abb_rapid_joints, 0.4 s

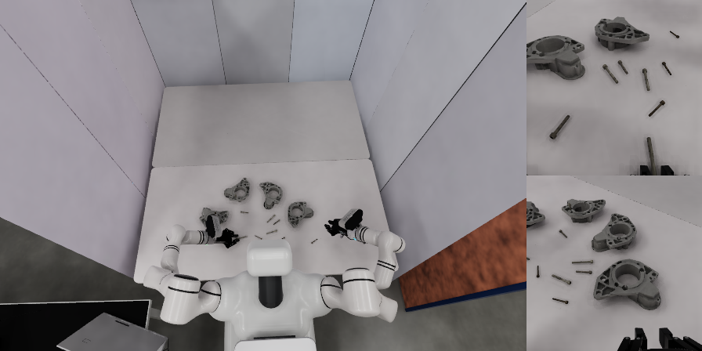R joints -4 110 -62 -98 -116 -88 119, 321 -272 144, 48 47 -74, 67 -74 -4, 20. L joints -18 -106 97 46 92 65 -73, 312 143 14, 17 -69 -70, -97 -24 0, 17. Camera -110 17 1386, 48 -1 -88, -3 -100 -1
T_ROB_R: MoveAbsJ [-3.7,109.6,-62.2,-98.1,-116.2,-88.1,119.4], vmax, fine, tool0;
T_ROB_R: g_MoveTo 20.0;
T_ROB_L: MoveAbsJ [-17.8,-105.5,97.0,45.6,91.7,64.5,-73.5], vmax, fine, tool0;
T_ROB_L: g_MoveTo 17.1;

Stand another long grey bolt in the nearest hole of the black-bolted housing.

T_ROB_R: g_MoveTo 19.8;
T_ROB_L: MoveAbsJ [-17.9,-105.7,97.1,44.9,91.7,64.4,-72.9], vmax, fine, tool0;
T_ROB_L: g_MoveTo 0.0;
